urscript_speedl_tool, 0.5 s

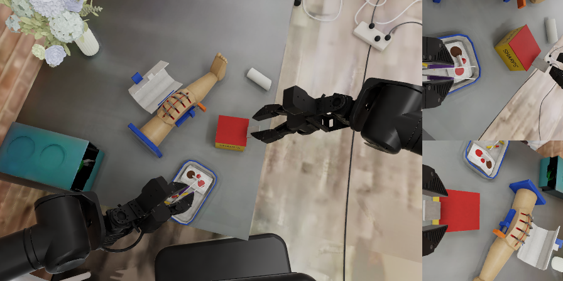R 130 776 280, -64 77 9, 14 0 99, 44. L -70 807 98, 48 79 39, 61 2 -79, 23. Camera 901, 0 96 29, 100 0 0

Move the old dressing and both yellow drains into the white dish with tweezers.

speedl(in_tool([0.000, 0.000, 0.000, 0.00, 0.00, 0.00]), a=5) # right
rq_move(150) # right
speedl(in_tool([-0.031, 0.001, 0.041, 0.00, 0.00, 0.00]), a=5) # left
rq_move(206) # left
